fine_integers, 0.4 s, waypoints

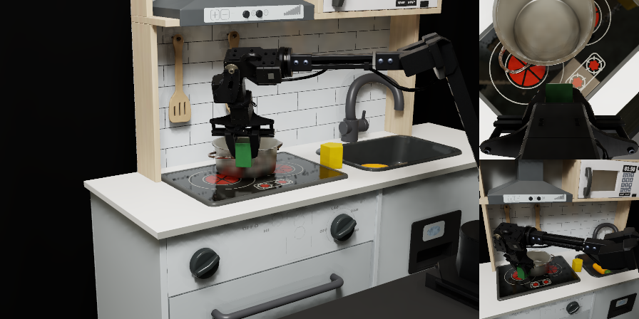R 321 225 73, 28 -32 -91, -72 -70 3, 25. Camera -551 849 355, 79 -55 -27, -58 -82 0
32110,22458,7306,26654,-11193,5785,2518

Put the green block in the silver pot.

35722,19795,12123,28546,-7143,6251,0
